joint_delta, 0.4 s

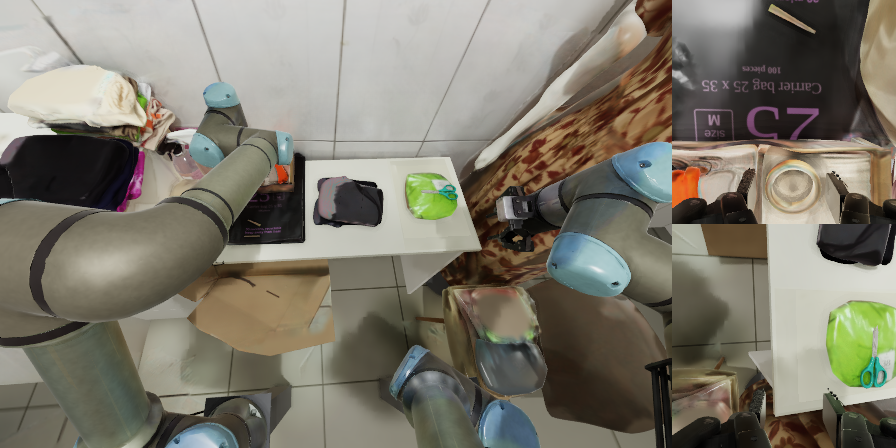R joints 52 -113 122 -111 -81 56, 399 -361 263, 26 0 -96, 96 -4 26, 46. L joints 79 -55 81 -117 -91 -10, 711 268 77, 1 0 -100, 0 100 0, 56. Camera 144 48 798, 46 -6 -89, -6 -100 3

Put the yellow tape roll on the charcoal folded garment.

R500500500500500500499 L499500501500503499446
